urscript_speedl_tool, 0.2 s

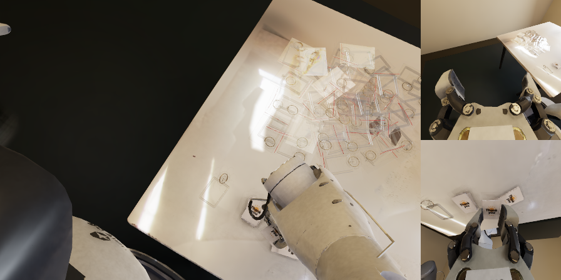R 140 916 197, 0 100 -1, 62 -1 -78, 33. L -397 653 564, 79 28 55, 57 -2 -82, 126. Camera 962, 0 92 40, 100 0 0

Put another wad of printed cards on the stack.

speedl(in_tool([-0.004, -0.135, 0.001, 0.00, 0.03, -0.65]), a=5) # right
rq_move(215) # right
speedl(in_tool([0.000, 0.000, 0.000, 0.00, 0.00, 0.00]), a=5) # left
rq_move(0) # left
